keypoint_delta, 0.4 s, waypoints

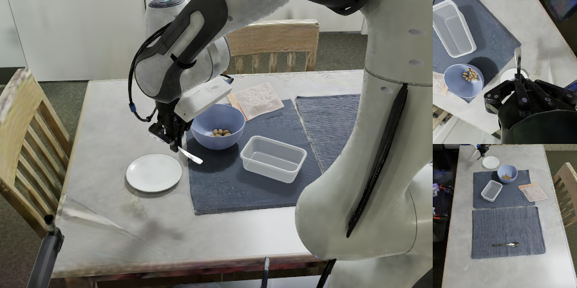R -91 696 838, 0 100 1, -66 1 -75, 8. Camera 837, 0 64 77, 100 0 0

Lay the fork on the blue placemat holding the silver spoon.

R508483489495501489506500501
